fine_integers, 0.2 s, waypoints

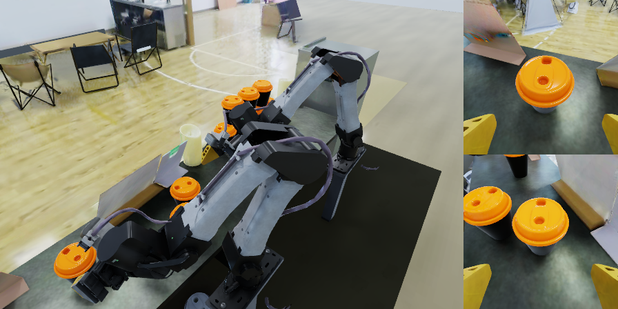R 259 149 112, 28 82 -49, 94 -33 -2, 93. L 238 528 120, 84 30 -45, 34 -94 1, 93. Camera -196 606 663, 51 -61 -61, -77 -64 0
25868,14910,11222,-18786,-13172,-10825,9325,23815,52774,11981,-24973,-4451,-15410,9273

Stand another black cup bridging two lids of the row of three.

26551,17308,12106,-18457,-13056,-11271,9400,23831,52756,11971,-24978,-4469,-15411,9354
